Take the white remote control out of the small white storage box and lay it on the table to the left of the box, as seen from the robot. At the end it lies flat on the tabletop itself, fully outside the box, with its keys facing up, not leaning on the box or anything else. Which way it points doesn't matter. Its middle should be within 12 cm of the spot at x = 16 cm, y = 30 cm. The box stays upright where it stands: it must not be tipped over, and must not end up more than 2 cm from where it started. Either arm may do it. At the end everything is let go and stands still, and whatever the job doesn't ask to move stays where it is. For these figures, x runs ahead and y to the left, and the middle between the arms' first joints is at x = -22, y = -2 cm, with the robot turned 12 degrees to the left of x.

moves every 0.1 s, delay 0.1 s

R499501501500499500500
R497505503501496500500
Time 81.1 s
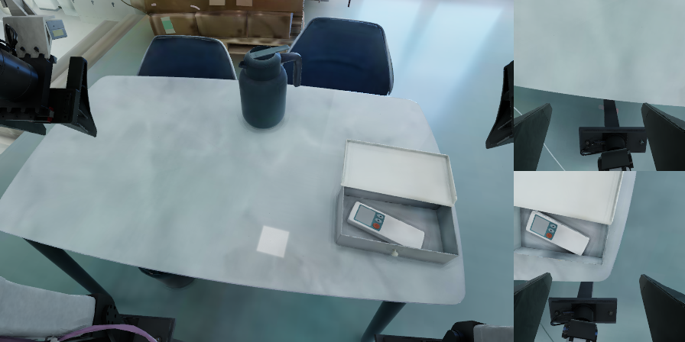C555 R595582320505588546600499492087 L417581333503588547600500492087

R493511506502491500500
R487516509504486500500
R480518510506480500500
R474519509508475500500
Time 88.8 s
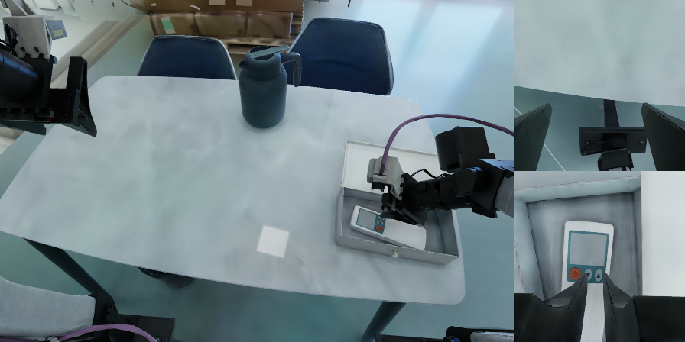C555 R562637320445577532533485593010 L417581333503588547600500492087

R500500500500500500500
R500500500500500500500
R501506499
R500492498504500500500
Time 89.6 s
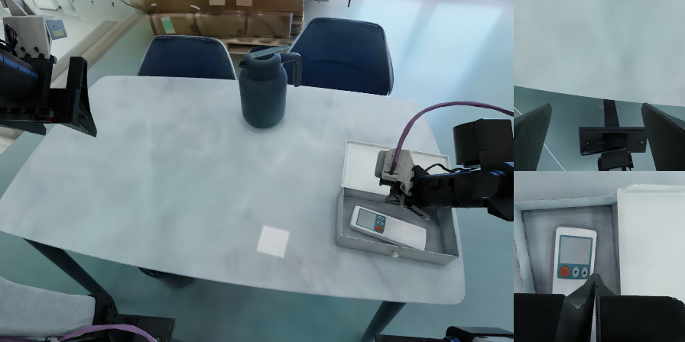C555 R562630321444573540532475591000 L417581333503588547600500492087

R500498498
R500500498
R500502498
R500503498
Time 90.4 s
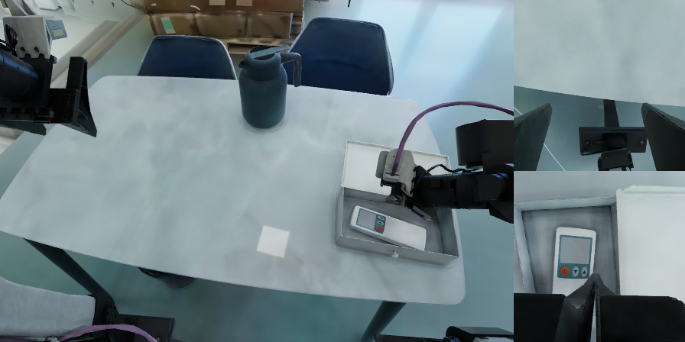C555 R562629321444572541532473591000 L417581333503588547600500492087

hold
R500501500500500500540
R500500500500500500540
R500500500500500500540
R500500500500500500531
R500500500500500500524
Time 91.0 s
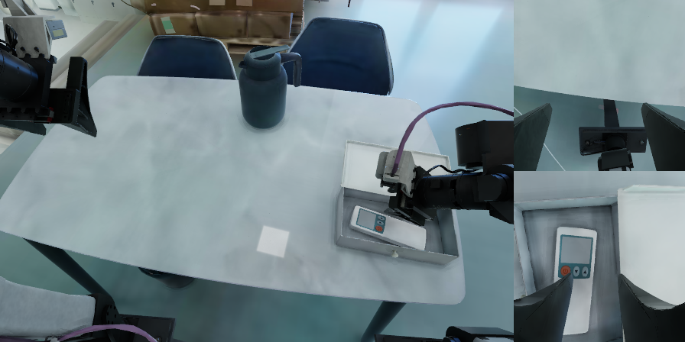C555 R562629321444572541532473591052 L417581333503588547600500492087

R500500500500500500510
hold
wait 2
R504509495495505501500
R508519489490510502500
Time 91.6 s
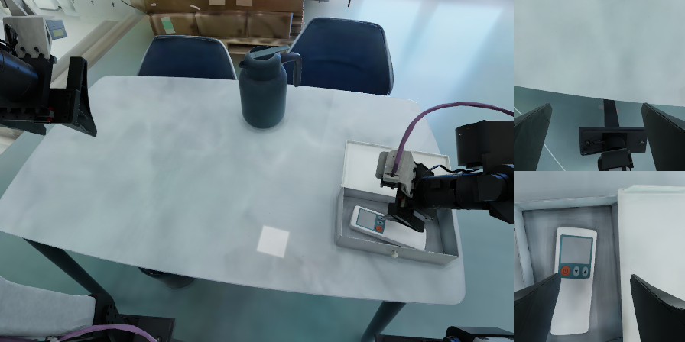C555 R562629321444573540532474591069 L417581333503588547600500492087

R507530490486510502500
R505533495485507501500
R504532499486504501500
R504529499488503500500
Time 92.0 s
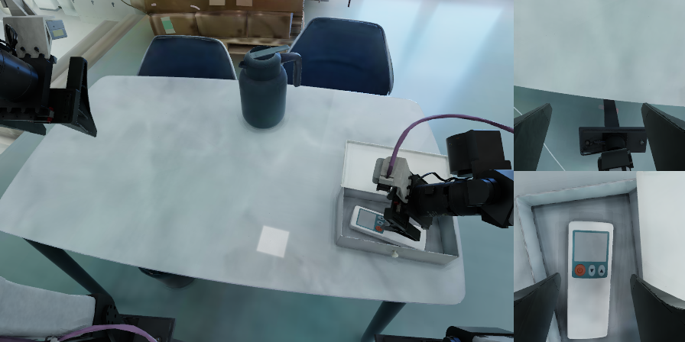C555 R562637318445576534538486592069 L417581333503588547600500492087

R504524500491503500500
R503521500492502500500
R503518500493502500500
R503515500494502500500
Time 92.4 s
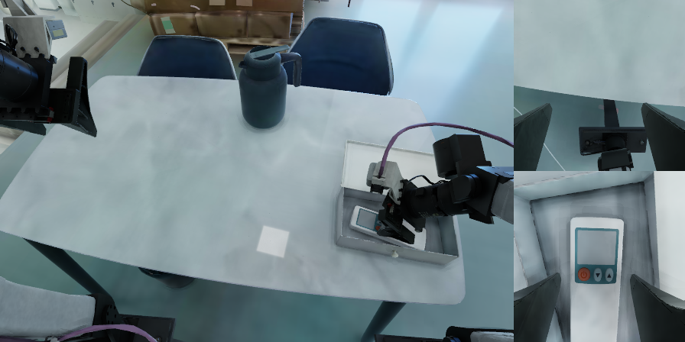C555 R562644317445579527539495592069 L417581333503588547600500492087

R503513501495502500500
R503513501495502500500
R503511501496501500500
R503510501496501500493
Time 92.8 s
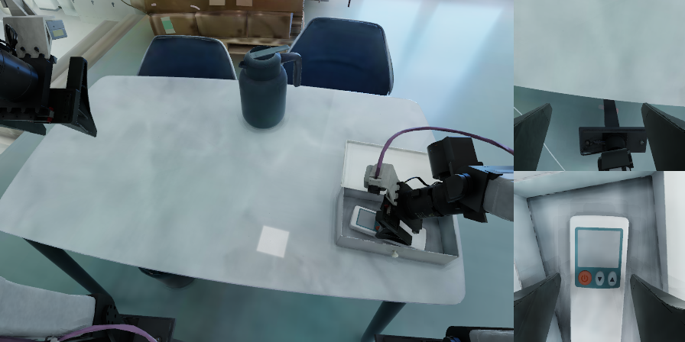C555 R562647317445580524539499592069 L417581333503588547600500492087

R503511502497501500493
R503509502
R503506502
R503505501
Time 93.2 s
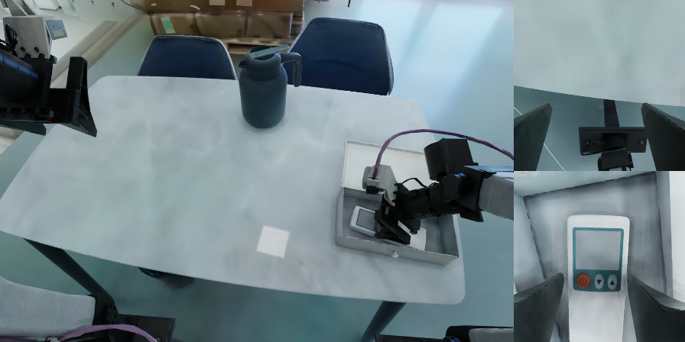C555 R562649317445580523539500592063 L417581333503588547600500492087

R503505501
R503505501
R503505501
R502503501
R501501501
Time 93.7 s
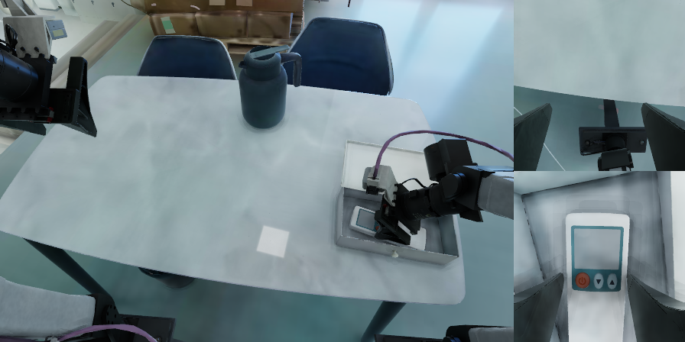C555 R563650317445581522540502592063 L417581333503588547600500492087

hold
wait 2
R501502501498501499500
R502505502497501498500
R502504502498501498500
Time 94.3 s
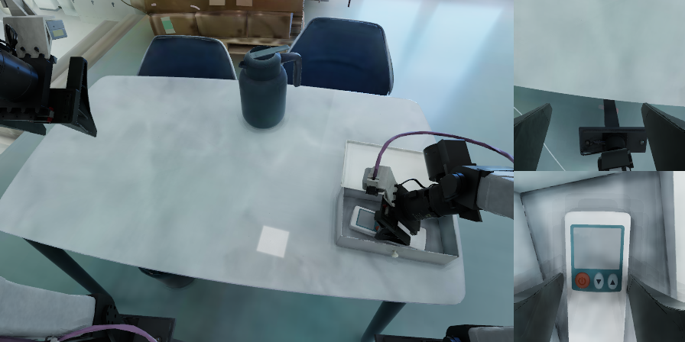C555 R563651317445581521540503592063 L417581333503588547600500492087

R501500504
R500497504500500500460
R500497504500500500460
R499497504500500500460
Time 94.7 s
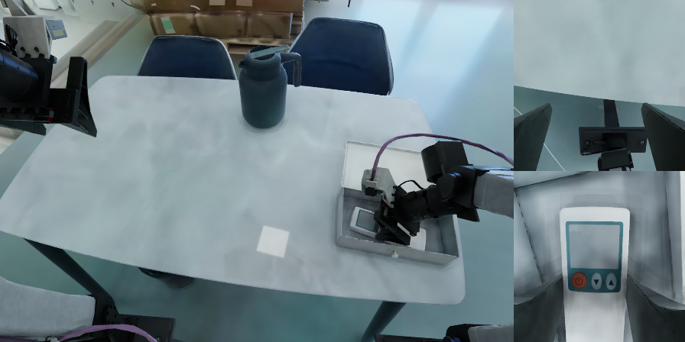C555 R563652316446582520540504591057 L417581333503588547600500492087

R499497504500500500460
R499497503501500500460
R499497502
R499497501
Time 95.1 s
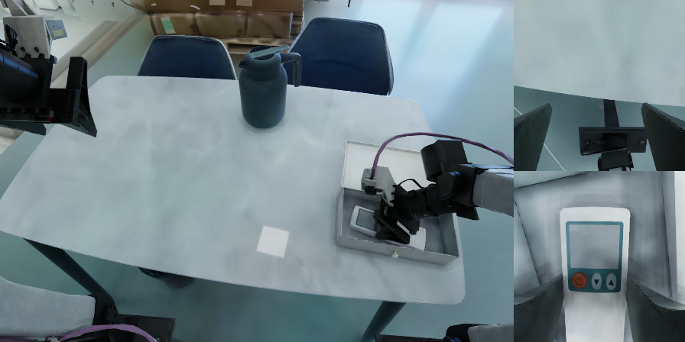C555 R564652317446582520540504591057 L417581333503588547600500492087

R499497502
R500497502
R500497501
R500498500
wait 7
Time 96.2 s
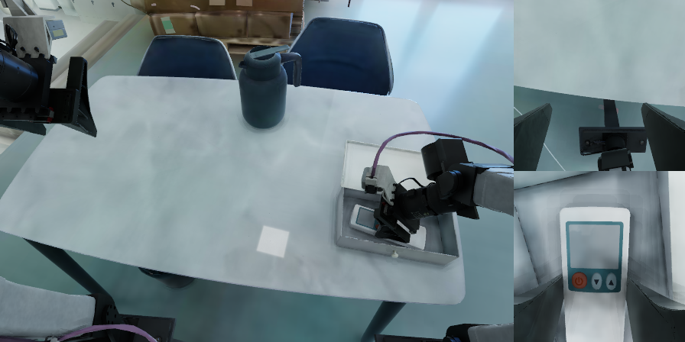C555 R564652318447582521540504591057 L417581333503588547600500492087

hold
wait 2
R499496501501498500490
R499491501503496500490
R500479504508491499490
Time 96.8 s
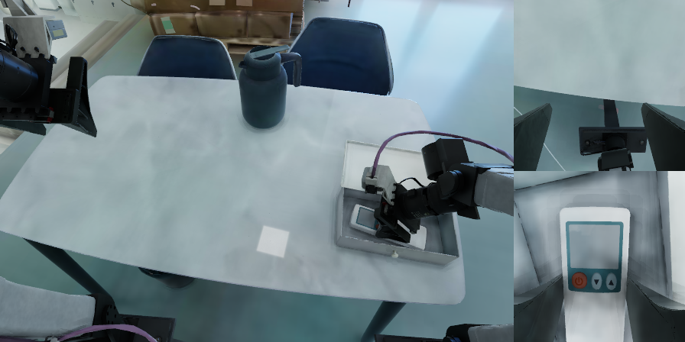C555 R564651317447582520540504591057 L417581333503588547600500492087

R500469507512487499490
R499458509518488499490
R499451509522491499490
R495446508525495500490
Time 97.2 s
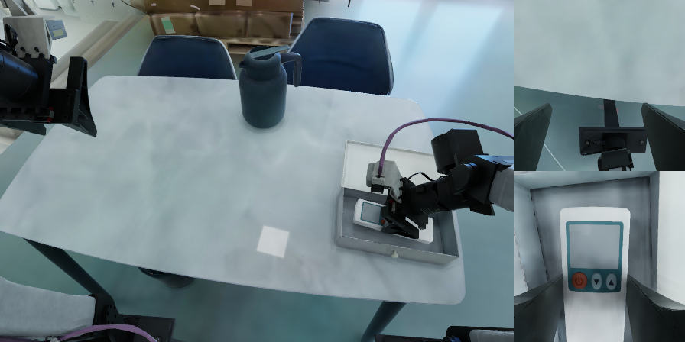C555 R564641317446581524532493594057 L417581333503588547600500492087

R491444508525496501490
R492464505516497501490
R494483504508498501490
R495497503
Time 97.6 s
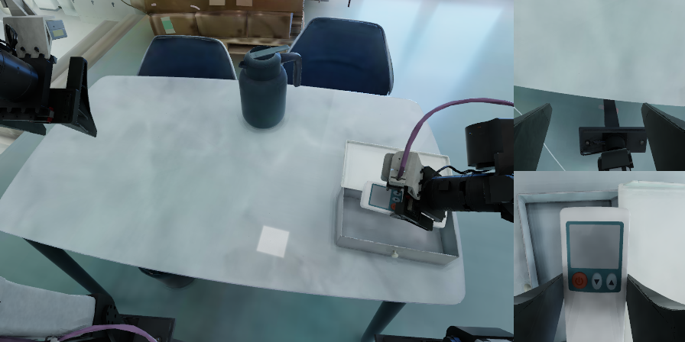C555 R563626319446573542530470591057 L417581333503588547600500492087

R496500502
R496500502
R496500503
R496500503
R497501501
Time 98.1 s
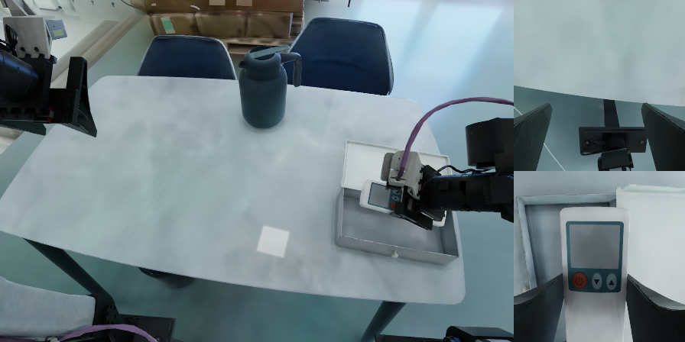C555 R563625319446573542529469591057 L417581333503588547600500492087

R498501501
hold
hold
hold
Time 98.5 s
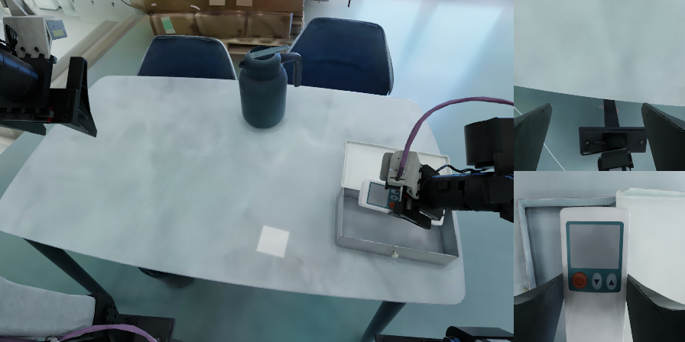C555 R562625319445572542529469591057 L417581333503588547600500492087

hold
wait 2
R487498505498502501490
R473495510497504502490
R471494511496506502490
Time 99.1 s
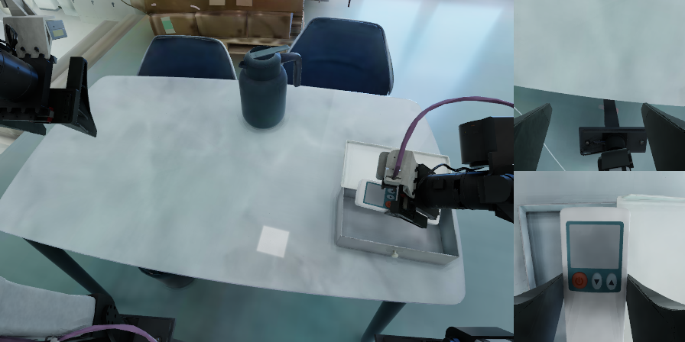C555 R559625320443572541528470591057 L417581333503588547600500492087

R472495513495510501490
R472496515494512501490
R469497516493513500490
R481498512494512500490
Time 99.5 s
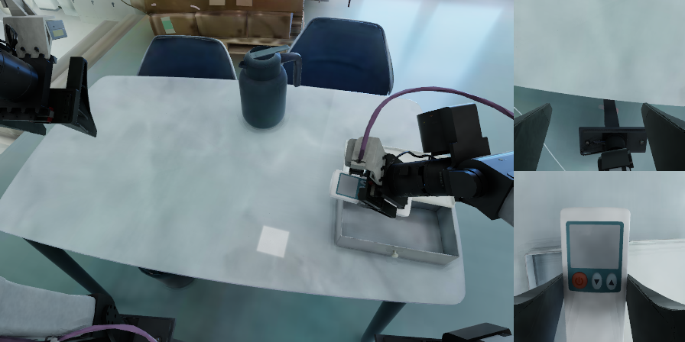C555 R545623324442571539530474592057 L417581333503588547600500492087

R481498513495513500490
R477497516496513500490
R468497519496512500490
R479498515497511500490
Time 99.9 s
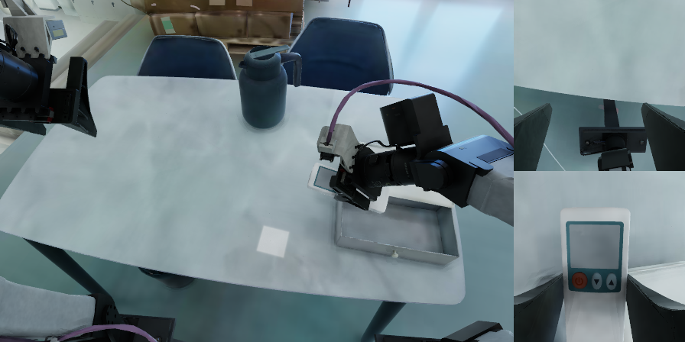C555 R534622328443572539537480591057 L417581333503588547600500492087

R480499515497512500490
R477499517497512500490
R468498520497511500490
R478499516498510499490
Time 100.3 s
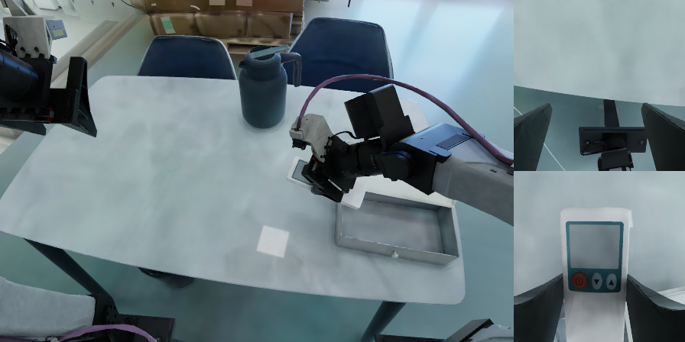C555 R524622332444573539543485589057 L417581333503588547600500492087

R478500517498511500490
R475499519498512500490
R468500521498512501490
R478500516498510500490
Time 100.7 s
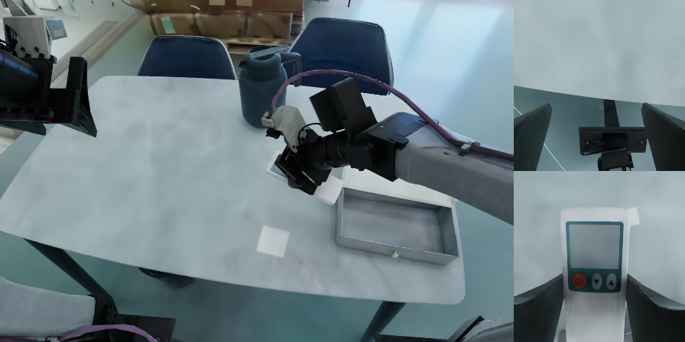C555 R513623336446574540549489587057 L417581333503588547600500492087

R478501517498510500490
R475501519498511500490
R468503520497511500490
R478505514497510499490
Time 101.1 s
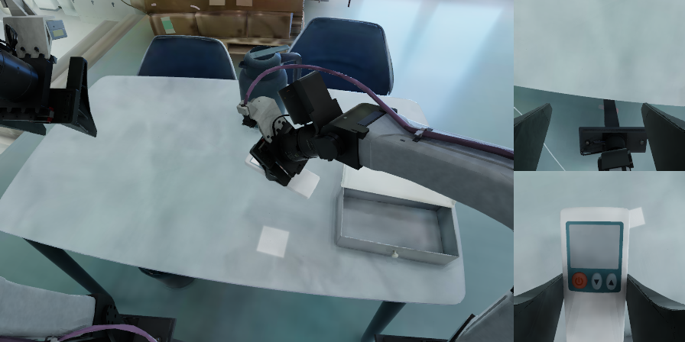C555 R501623341446574541554493584057 L417581333503588547600500492087

R479506514497510499490
R477506517497511499490
R469506520498511500490
R479507514498509499490
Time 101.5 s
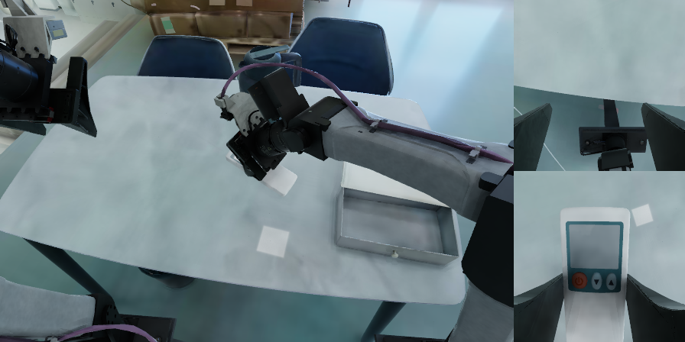C555 R490625345447574541559498581057 L417581333503588547600500492087

R480510514498509498490
R477510517498509498490
R470512520498509498490
R479512514498508497490
